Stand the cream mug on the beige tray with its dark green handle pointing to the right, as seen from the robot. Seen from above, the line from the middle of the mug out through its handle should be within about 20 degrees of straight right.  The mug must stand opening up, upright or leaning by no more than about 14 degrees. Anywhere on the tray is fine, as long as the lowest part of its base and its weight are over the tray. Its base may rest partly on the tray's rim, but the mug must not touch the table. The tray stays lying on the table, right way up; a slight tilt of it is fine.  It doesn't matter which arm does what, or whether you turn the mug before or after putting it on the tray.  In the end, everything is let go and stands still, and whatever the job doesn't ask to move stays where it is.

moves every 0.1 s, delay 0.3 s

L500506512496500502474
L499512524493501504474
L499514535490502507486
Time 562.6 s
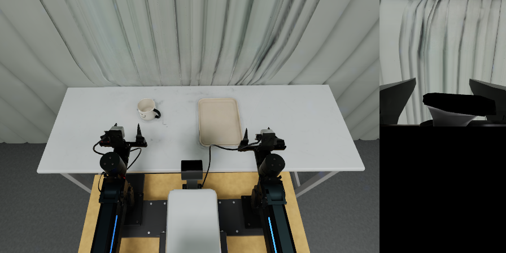C559 R568685356501505600400500501085 L442677359505499600400501505084

L500512542490503509500
L500514547488503510500
L499518549486504510500
L499522549484505510500
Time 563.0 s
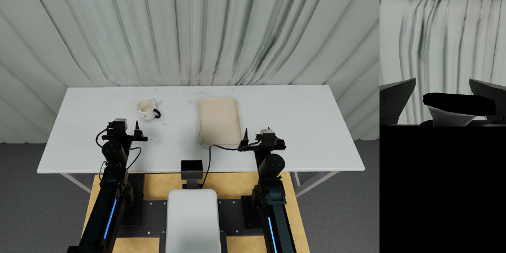C559 R568685356501505600400500501085 L441684369505514599400497506059

L499526548482506511500
L500530547479507511500
L499533546477508510500
L499535544474509509500
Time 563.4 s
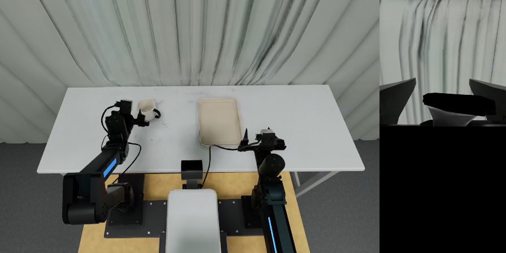C559 R568685356501505600400500501085 L441691389507534594402487512059

L499537541473510509500
L500538537471512508500
L500540534469513507500
L501536527470513505500
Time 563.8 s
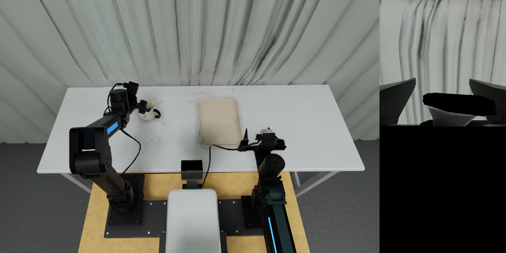C559 R568685356501505600400500501085 L440700409509560580405480526059

L501534519471513503500
L501530511474512501500
L501527505477510500500
L502521500481508499500
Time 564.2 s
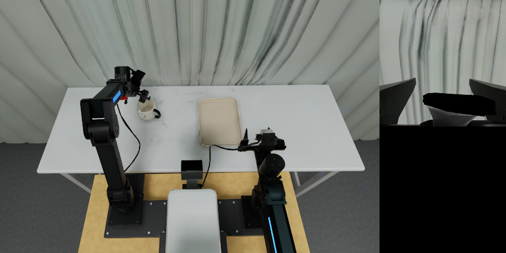C559 R568685356501505600400500501085 L439711426513584553412485545059

L503518496485507498500
L502514493490504498500
L502511492494502498500
L502508495496501499500
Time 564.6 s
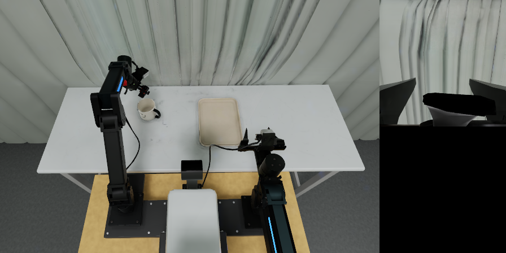C559 R568685356501505600400500501085 L439717432516594531418495557059

L502507497497501499500
L502508496497501499500
L502509495497501499500
L502507497
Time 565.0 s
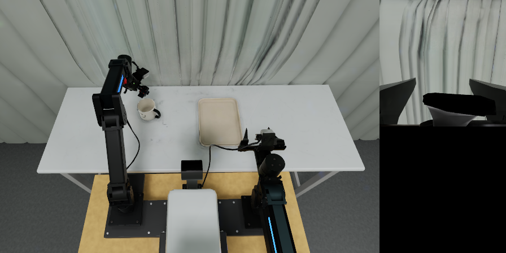C559 R568685356501505600400500501085 L439718431518595527419498558059

L501503499
hold
hold
hold
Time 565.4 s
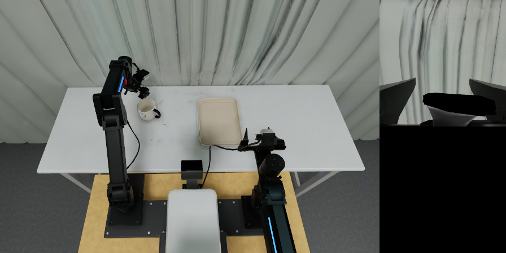C559 R568685356501505600400500501085 L439720430518595524419500559059

L495510496
L490519492
L490513496
L495509502
L499510504
L500513503
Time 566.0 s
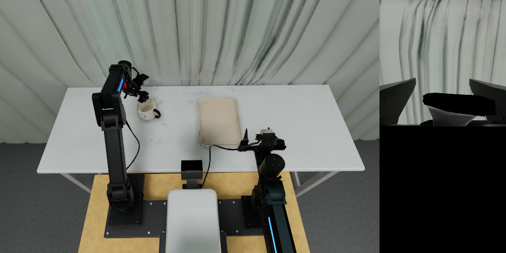C559 R568685356501505600400500501085 L438726427519596522419502559059

L500510503
L500508502
L500507502
L500508502
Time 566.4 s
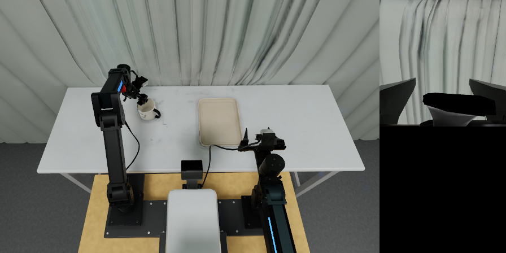C559 R568685356501505600400500501085 L436730427518595523419501559059

L501508502
L501507502
L500506501
L500504501
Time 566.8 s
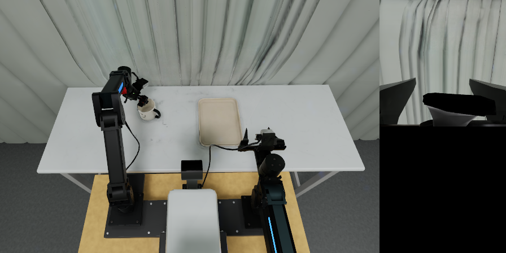C559 R568685356501505600400500501085 L436733428518595524419501559059

L500502501
hold
hold
hold
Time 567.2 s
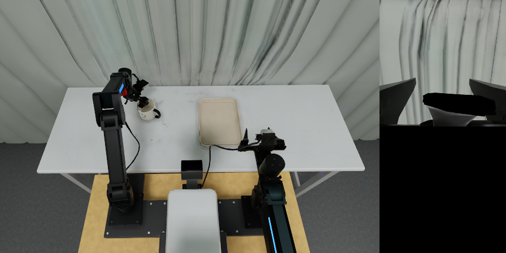C559 R568685356501505600400500501085 L436735427518595524419501559059

hold
L500499501500500500460
L500499501500500500460
L500500500500500500460
L500501499499500500476
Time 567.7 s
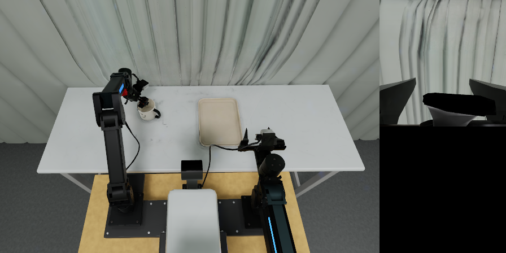C559 R568685356501505600400500501085 L436736428518595524419501559051

L499500500500500501492
hold
hold
hold
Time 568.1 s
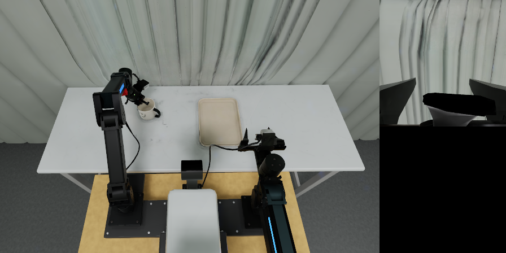C559 R568685356501505600400500501085 L437736428519595524419501559005

L499488501
L499476501
L510470499500499499496
L522469497501498498496
